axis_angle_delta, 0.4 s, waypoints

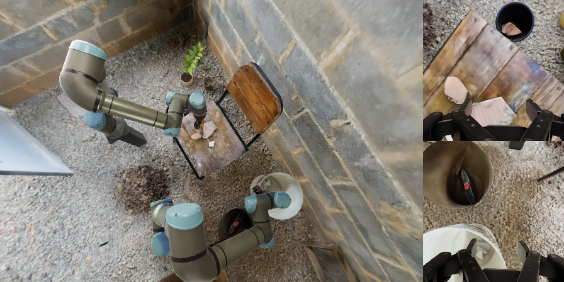R 555 -497 468, -12 3 -99, -6 100 3, 68. L 514 92 511, -1 -1 -100, 80 60 -1, 86. Camera 387 -241 1620, 10 16 -98, 84 -54 -1

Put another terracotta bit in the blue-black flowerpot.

right position: 0.0 0.0 0.0; gripper: 6.9
left position: -4.5 -12.1 3.8; rotation: 0.03 -0.03 -1.00 20.5; gripper: 8.7
